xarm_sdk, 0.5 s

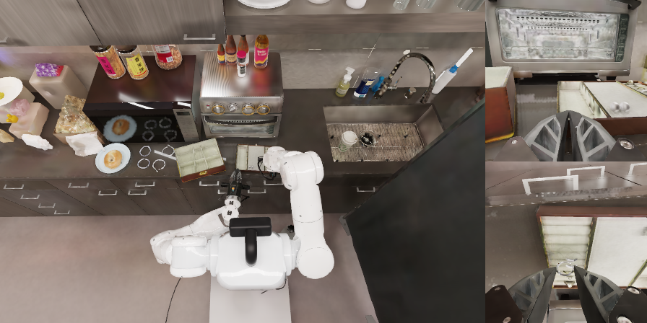R 507 -128 60, 47 -3 -88, 7 100 1, 21. L 462 48 29, 99 -13 -6, -13 -99 0, 0. Camera -128 20 1253, 47 0 -88, -1 -100 -1
right.set_servo_cartesian([506.9, -127.8, 59.7, 179.4, 28.3, 175.7])
right.set_gripper_position(228)
left.set_servo_cartesian([461.9, 48.4, 28.7, 177.6, -86.4, -5.3])
left.set_gripper_position(0)

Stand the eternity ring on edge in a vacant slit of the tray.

right.set_servo_cartesian([507.4, -118.3, 41.2, 179.8, 28.3, 176.6])
right.set_gripper_position(170)
left.set_servo_cartesian([461.9, 48.4, 25.8, 179.4, -86.0, -7.0])
